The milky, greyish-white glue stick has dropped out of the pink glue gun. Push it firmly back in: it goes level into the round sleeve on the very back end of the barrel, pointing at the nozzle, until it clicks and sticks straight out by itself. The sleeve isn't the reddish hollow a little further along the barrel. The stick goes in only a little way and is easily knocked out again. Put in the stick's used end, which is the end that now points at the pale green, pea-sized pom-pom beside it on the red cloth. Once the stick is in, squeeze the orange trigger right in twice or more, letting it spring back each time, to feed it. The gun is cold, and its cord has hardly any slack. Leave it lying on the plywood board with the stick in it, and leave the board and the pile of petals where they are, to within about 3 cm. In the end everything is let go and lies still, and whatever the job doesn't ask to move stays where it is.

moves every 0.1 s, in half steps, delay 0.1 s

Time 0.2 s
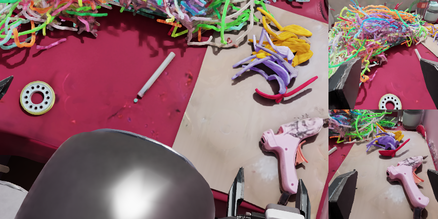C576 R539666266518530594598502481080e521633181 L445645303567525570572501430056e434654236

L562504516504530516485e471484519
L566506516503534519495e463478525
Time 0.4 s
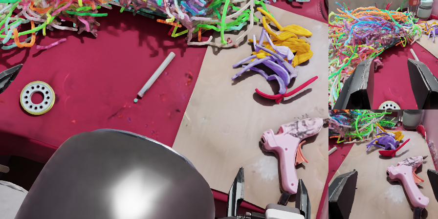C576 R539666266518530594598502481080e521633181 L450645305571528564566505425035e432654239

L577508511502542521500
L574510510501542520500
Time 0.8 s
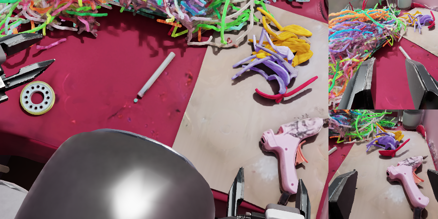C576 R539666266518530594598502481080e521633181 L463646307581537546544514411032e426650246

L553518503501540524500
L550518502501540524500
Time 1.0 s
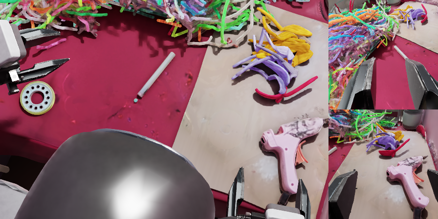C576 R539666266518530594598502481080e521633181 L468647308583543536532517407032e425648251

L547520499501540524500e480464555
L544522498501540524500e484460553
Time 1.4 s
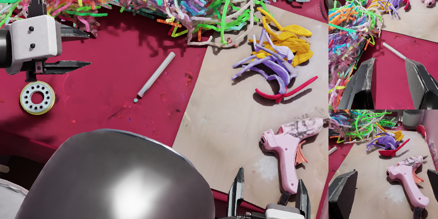C576 R539666266518530594598502481080e521633181 L476651308581556516504521402032e422642261

L536520495505540522500
L531522495505540524500
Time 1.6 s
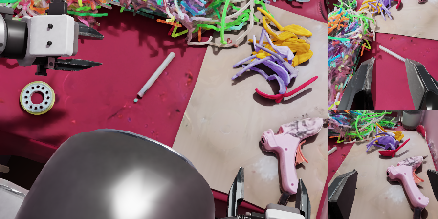C576 R539666266518530594598502481080e521633181 L480652307580560507491523403032e422640266

L528522497507540523500
L527524495507540523500e514466551
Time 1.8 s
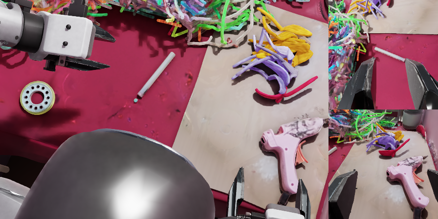C576 R539666266518530594598502481080e521633181 L483653307576565498478524405032e423638271

L522524495508540525500e515464548
L521524496508540525500
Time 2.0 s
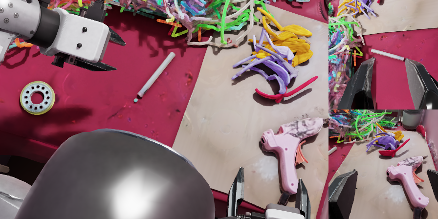C576 R539666266518530594598502481080e521633181 L486656307570571491464524410032e425635275

L521524494508542521500
L517526498512540523500
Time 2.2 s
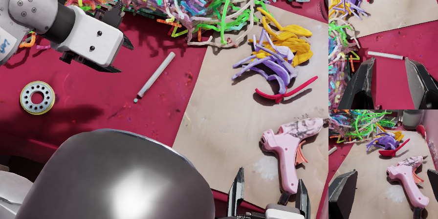C576 R539666266518530594598502481080e521633181 L488658306564576484452523416032e427633279

L513524500513540522500e530482538
L514522502515540521500e530478537
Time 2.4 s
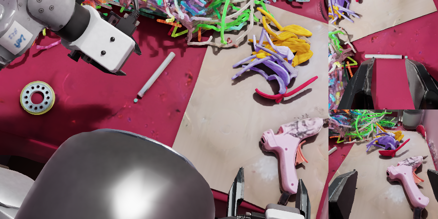C576 R539666266518530594598502481080e521633181 L490660305556580479440522423032e430633283

L510520502514542520500
L512522501514542520500
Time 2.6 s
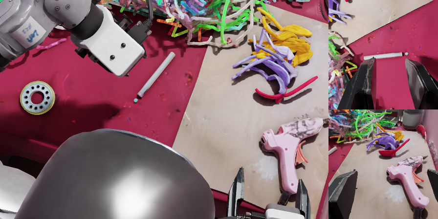C576 R539666266518530594598502481080e521633181 L491662305548584476429521433032e433631286

L509520504516542519500
L508518507518542518500
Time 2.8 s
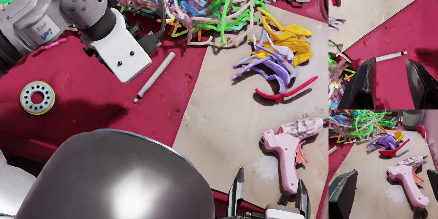C576 R539666266518530594598502481080e521633181 L492665304540587472420519443032e436631288

L509516509519542515500e533478526
L508514512519542515500e530472525
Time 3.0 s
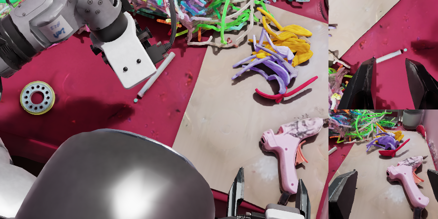C576 R539666266518530594598502481080e521633181 L493667304531591471412516455032e440631290

L504518507516542514500
L510520506516542510500
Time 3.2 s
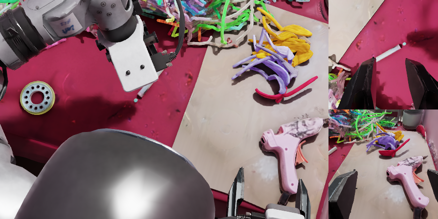C576 R539666266518530594598502481080e521633181 L493669304522594472406513468032e442629292

L508518512519542511500
L505514515519542511500e536480518
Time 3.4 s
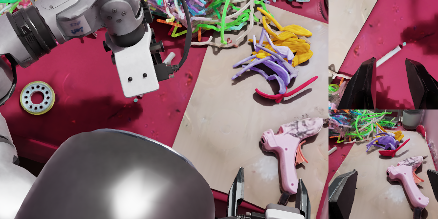C576 R539666266518530594598502481080e521633181 L494672303516595473402511481032e445629294

L504512516519544511500e535476516
L504514516518544509500
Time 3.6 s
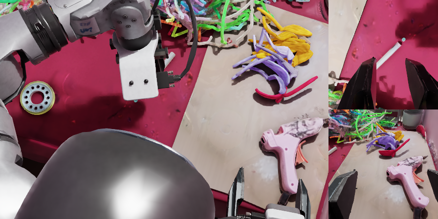C576 R539666266518530594598502481080e521633181 L494674304508597476400507495032e448629295

L506518513516544510500
L506516517518544509500
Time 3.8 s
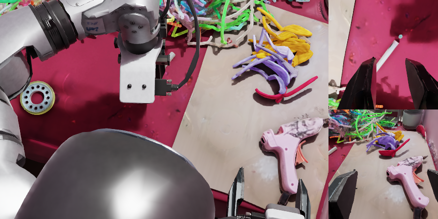C576 R539666266518530594598502481080e521633181 L493677304501598479400503509032e451628296

L505516520515544508500e539480512
L505516522515544508500e541476511
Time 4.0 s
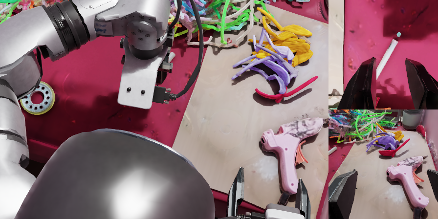C576 R539666266518530594598502481080e521633181 L494679304495598482403499523032e455628296

L502518521512542510500
L502520517509538509500
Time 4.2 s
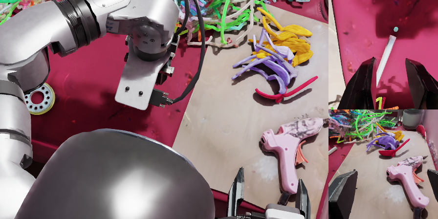C576 R539666266518530594598502481080e521633181 L494681305490599487407495536032e458626297

L503512519507528505500
L504504521506522504500
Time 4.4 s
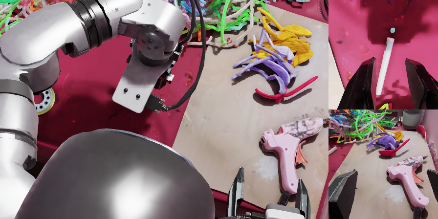C576 R539666266518530594598502481080e521633181 L493684306485598489412492546032e462627297

L506502517505518502500
L507498519505514502500e528482502
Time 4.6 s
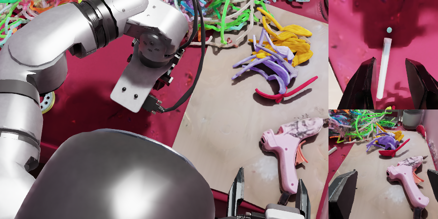C576 R539666266518530594598502481080e521633181 L493686306483598490415490552032e464627297

L508498516505512502500e528482502
L505498515504512503500
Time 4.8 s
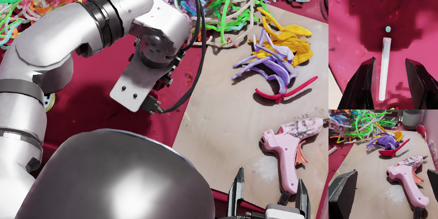C576 R539666266518530594598502481080e521633181 L493687307481598491418489556032e466627297

L506502513502512504500
L506498517504510503500
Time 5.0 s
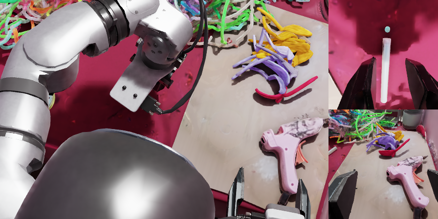C576 R539666266518530594598502481080e521633181 L493688306479597491420488559032e468626297

L505492518504506500500
L506488517505502497500
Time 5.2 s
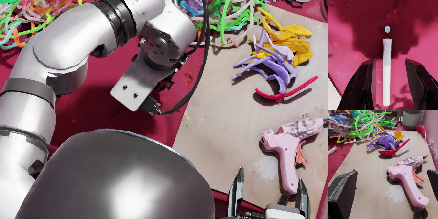C576 R539666266518530594598502481080e521633181 L493689307478597491422488561032e470627296

L509486513505500497500
L510486515505498497500
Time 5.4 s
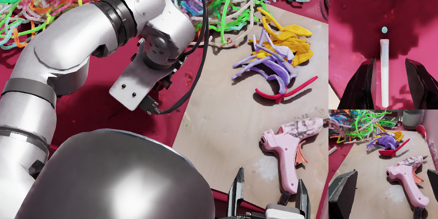C576 R539666266518530594598502481080e521633181 L492689307477597492423487562032e470627296

L510486515505498497500
L507490510
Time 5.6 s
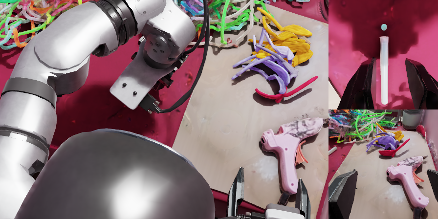C576 R539666266518530594598502481080e521633181 L493688308478597493422487562032e471626296

L506494504
L504496500
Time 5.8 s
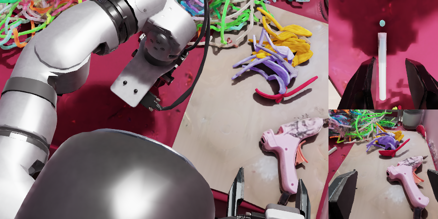C576 R539666266518530594598502481080e521633181 L493688308478597493422486561032e471626296

L503498501
hold
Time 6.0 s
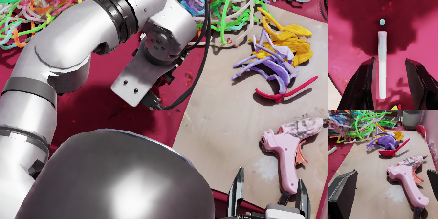C576 R539666266518530594598502481080e521633181 L493687309478597494422486561032e471626296

hold
hold
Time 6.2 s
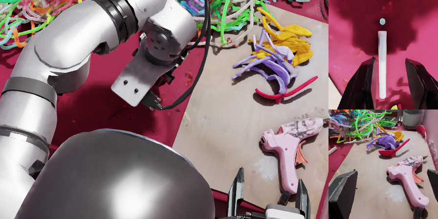C576 R539666266518530594598502481080e521633181 L493687309478597494422487561032e471626296

L505504497
L509508496
L506514495
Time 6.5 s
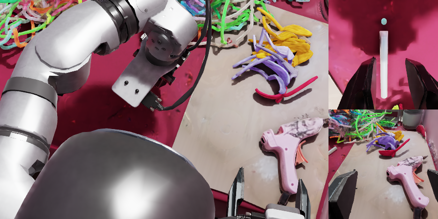C576 R539666266518530594598502481080e521633181 L494688308479597494422487561032e471626296

L501520497
L496524497
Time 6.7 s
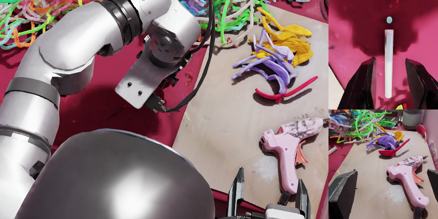C576 R539666266518530594598502481080e521633181 L495688308479598494422488562032e472626296

L494526496
L493518499499498503468
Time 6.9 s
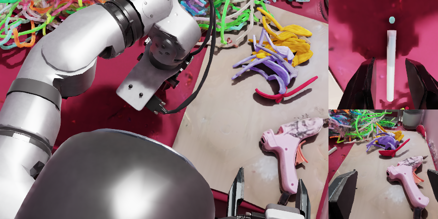C576 R539666266518530594598502481080e521633181 L495690308479598494422488561032e473627295

L496512500499498503468
L495506498499498503482
